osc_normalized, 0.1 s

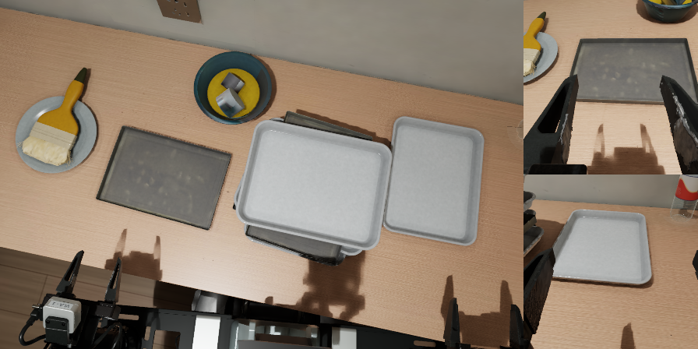R 136 -335 166, 100 -2 -3, -2 -100 2, 94. L 160 310 200, 97 -6 -25, -9 -99 -9, 58. Camera 184 44 865, 21 2 -98, 8 -100 0

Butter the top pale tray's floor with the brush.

[0.000, 0.000, 0.000, 0.000, 0.000, 0.000, -1.00, 0.163, 0.063, 0.055, 0.017, 0.110, 0.007, -0.22]
